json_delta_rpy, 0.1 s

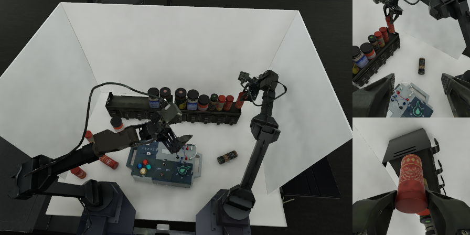R 559 -384 216, 11 39 -91, -94 34 3, 41. L 182 -57 487, 46 -70 -54, -84 -54 0, 66. Camera -161 -48 1096, 54 3 -84, 5 -100 0

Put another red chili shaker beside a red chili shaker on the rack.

{"right": {"position": {"x": -0.1, "y": -0.5, "z": -0.3}, "rotation": {"roll": -0.1, "pitch": 0.1, "yaw": 0.1}, "grip": 0.00}, "left": {"grip": 1.00}}
